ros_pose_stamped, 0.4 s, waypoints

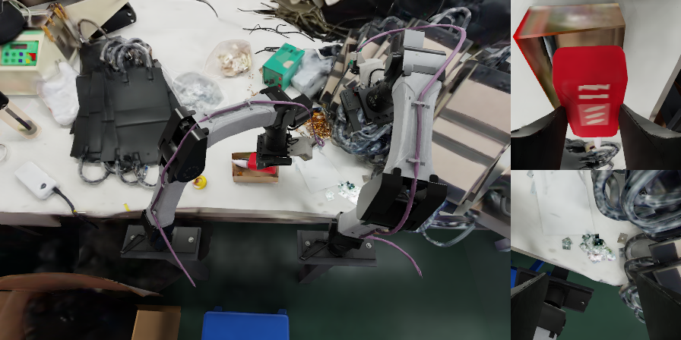R 251 -295 250, 35 12 -93, 34 -94 0, 86. L 232 -31 95, -5 1 -100, -100 3 5, 47. Camera -198 -39 838, 47 3 -88, 4 -100 -2
right_pose: {position: {x: 0.2511, y: -0.2949, z: 0.2498}, orientation: {x: -0.968, y: -0.170, z: -0.184, w: 0.032}}
right_gripper: {position: 0.0856}
left_pose: {position: {x: 0.2317, y: -0.0311, z: 0.0949}, orientation: {x: 0.695, y: -0.719, z: -0.021, w: 0.017}}
left_gripper: {position: 0.0474}

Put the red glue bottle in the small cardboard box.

right_pose: {position: {x: 0.2509, y: -0.2949, z: 0.2500}, orientation: {x: -0.968, y: -0.170, z: -0.184, w: 0.032}}
right_gripper: {position: 0.0867}
left_pose: {position: {x: 0.2331, y: -0.0303, z: 0.0890}, orientation: {x: 0.695, y: -0.718, z: -0.021, w: 0.021}}
left_gripper: {position: 0.0335}
